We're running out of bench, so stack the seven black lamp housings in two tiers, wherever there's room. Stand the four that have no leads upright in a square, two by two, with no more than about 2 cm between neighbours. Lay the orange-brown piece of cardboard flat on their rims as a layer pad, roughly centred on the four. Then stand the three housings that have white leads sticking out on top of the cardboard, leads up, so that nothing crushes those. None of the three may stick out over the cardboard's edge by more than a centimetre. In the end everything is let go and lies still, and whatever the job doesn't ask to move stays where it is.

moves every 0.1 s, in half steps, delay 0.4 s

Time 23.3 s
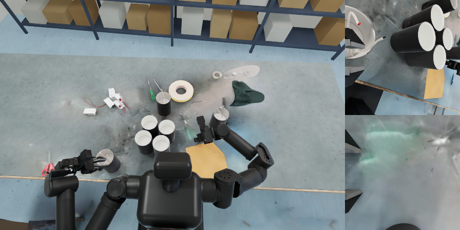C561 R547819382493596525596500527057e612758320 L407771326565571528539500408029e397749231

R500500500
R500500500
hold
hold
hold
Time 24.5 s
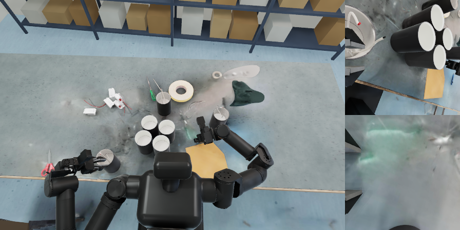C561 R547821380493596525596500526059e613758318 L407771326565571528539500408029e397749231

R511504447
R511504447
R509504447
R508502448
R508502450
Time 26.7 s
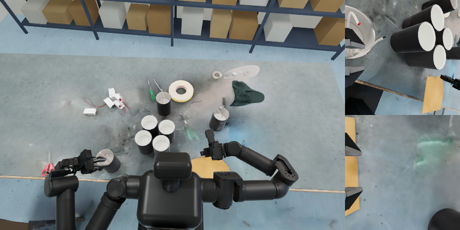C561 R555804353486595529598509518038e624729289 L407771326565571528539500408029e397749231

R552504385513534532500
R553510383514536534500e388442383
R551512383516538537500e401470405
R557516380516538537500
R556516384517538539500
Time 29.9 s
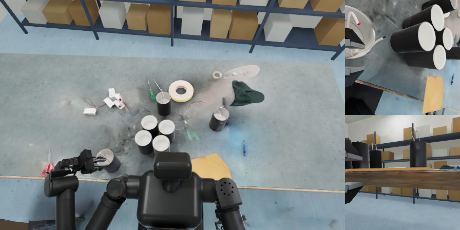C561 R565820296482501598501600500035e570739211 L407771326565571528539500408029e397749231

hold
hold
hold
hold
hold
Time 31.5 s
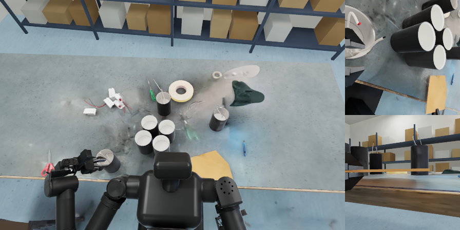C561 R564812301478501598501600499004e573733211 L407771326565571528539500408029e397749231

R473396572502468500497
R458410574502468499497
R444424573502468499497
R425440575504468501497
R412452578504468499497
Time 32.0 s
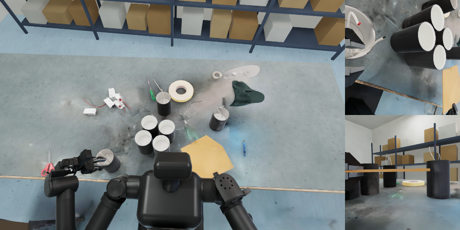C561 R559786319457501590500600499004e587719217 L407771326565571528539500408029e397749231

R405454580506470501497
R403456580506470501497
R398470574506466501497
R395480572506464501497e594536726
R395502568504462501497e565492770
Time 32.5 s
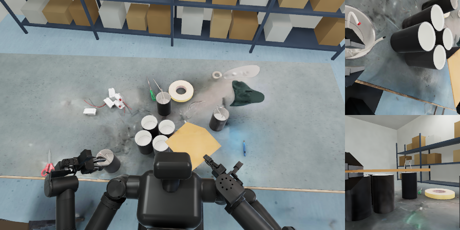C561 R542772339434503575501600498004e607723233 L407771326565571528539500408029e397749231

R391516562502458499497
R396526557502460499497
R405526555504464499497
R428530543502474499497
R446528530502480499497
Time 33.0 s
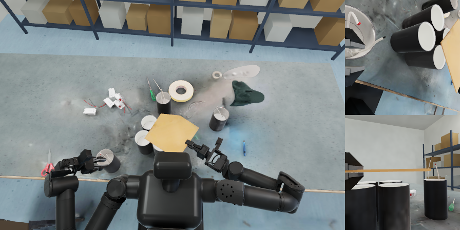C561 R513769359413501549500600498004e626733287 L407771326565571528539500408029e397749231

R472526516500490500497
R487522509e487516520
R495516503
R497508503
R500504502
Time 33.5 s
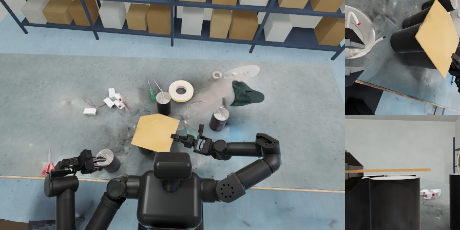C561 R496776369404501528501600500004e617728325 L407771326565571528539500408029e397749231

hold
hold
hold
hold
R501500502502500500521 L501508502
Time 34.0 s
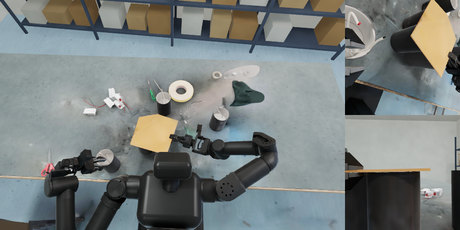C561 R495778369404500529500600500004e615730327 L407771326565571528539500408029e397749231

R501500502502500500521 L503514503
R502500500500500500516 L506528501e502478490
L508540502e503474488
R511498498 L505546497
R520498494 L502544499
R544496490 L502532499
R561494486502500499500 L502520499
R577484498509500488500 L500508500500498500471e499484496
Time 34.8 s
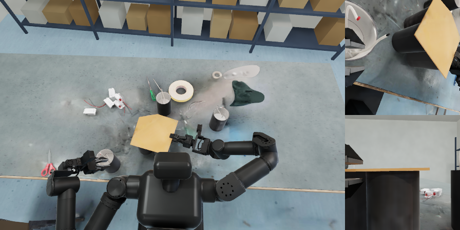C561 R496779369404500528500600500023e616730325 L408779326565571528539501408029e397746230

R584476510516498477500 L498502500500498500471e497482495
R584456534527498465509e535490404 L499502498498500500483
R584448551533498455509e523494419 L498502500500500500491
R584440561540498452505 L498500500500500500491
R583444565541496450500 L498500500500500500491
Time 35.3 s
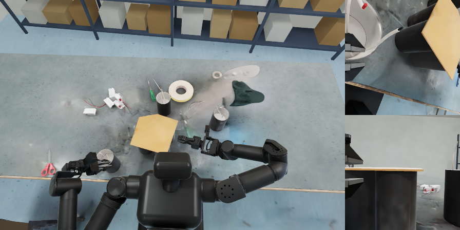C561 R509778366404507527508600504023e623728314 L409783326565571528539500408014e398746229

R585454566541496448500
R587462566541496448500
R588476564539496448500
R589486566537494447500
R586500564537494449500 Le499488498
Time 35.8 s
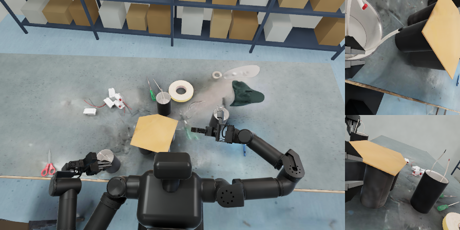C561 R531769378413540529549581533031e628724299 L409783326565571528539500408010e398745229

R584510561537494449500 Le497486497
R571518548532496454500
R560516543526496459500
R539512528517496473500
R519508515510496486500e500512500
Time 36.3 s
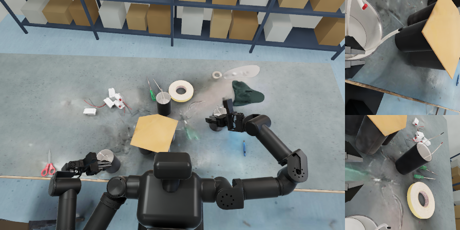C561 R555768395439565545576532557031e627720299 L409783326565571528539500408010e397744229

R509504506506498493500e500512498
R501504496
R499502496
hold
hold
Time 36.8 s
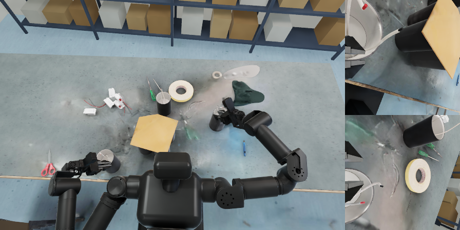C561 R568771404456570556579500562031e627720300 L409783326565571527539500408010e397743229

L500494502
L500486502
L508458510
L516434518502506500491
L521408532502512500491
L525392541502514500491
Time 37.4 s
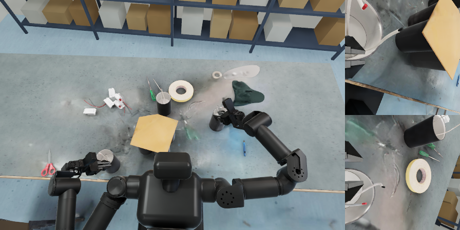C561 R568772404456570556578499562031e627720300 L408783326565571528540499408010e395742230

L528382548503516503491
L527380550503518505491e427458583
L535386550505520503491e430454596
L542394549503522503491
L560416549501528502491
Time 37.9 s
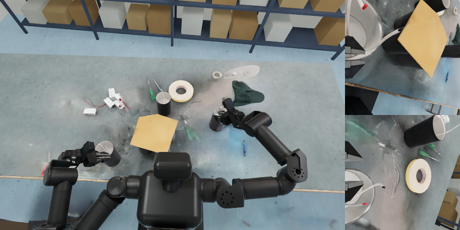C561 R568772404456570556578499562031e627721300 L413762333568570523534498406010e386738239

L579432550504532501491
L599460550502532500491
L611478553502530500491
L610496549500528500491
L604504547500524500491
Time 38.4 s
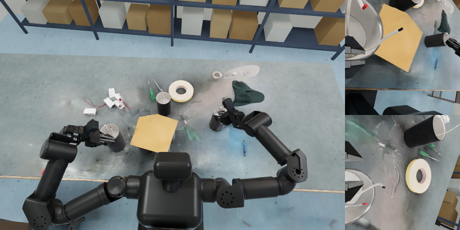C561 R568772404456570556578499562031e627721300 L427736348570571508512499401010e370728270

L582514536500518500491
L560522525500514500491
L532524514500506500491
L514526503
L504518499
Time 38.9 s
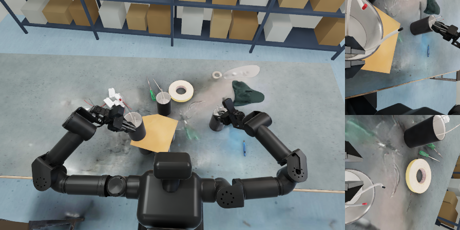C561 R568772404456570556578499562031e627721300 L453735361570571494491500400010e367723300

L500512498
L500504498
hold
hold
hold
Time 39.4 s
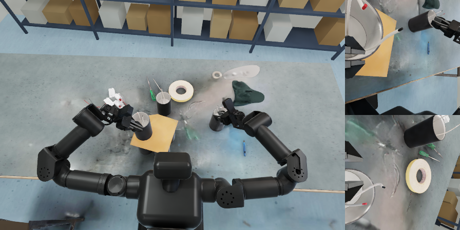C561 R568772404456570556578499562031e627721300 L457740363570571492489499401010e368723307

R500506502 L500498498500502498520
R498512501 L500498498500502498520
R497528503 L498500500500500500515
R495544503
R496550501 L500494498
R498546500 L500484498
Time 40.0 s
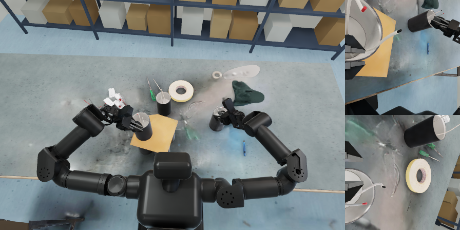C561 R568772404457570556579499562031e627721300 L457740363570570492488500401025e368723306

R500534500 L500462498
R500522500 L500444498
R500510502500500502469 L485440501502498500500
R500504502500500500469 L469446501504494501500
R500502500500500500481 L444476503506486499500
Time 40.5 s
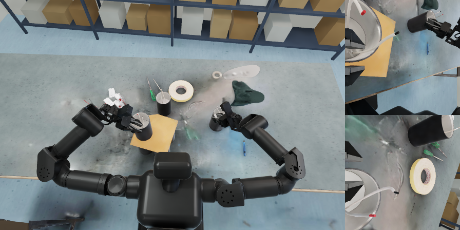C561 R567781405456570556578499562031e627722301 L457738363570571492489500401028e368723306

R500502500500500500491 L421502502508480500500
R500502500498500500491 L409536501506482501500
R500502500498500500491 L409562503504486501500
L417586503496496499500
L428598501492506500500
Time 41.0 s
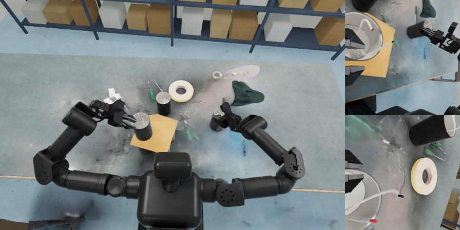C561 R567783405456570556578499562010e627723301 L446727363570571502498505400028e368722301

L446594504488514499500
L458584504488520499500
L474560504490516500500
L485538501490510498500
L494516499496506499500
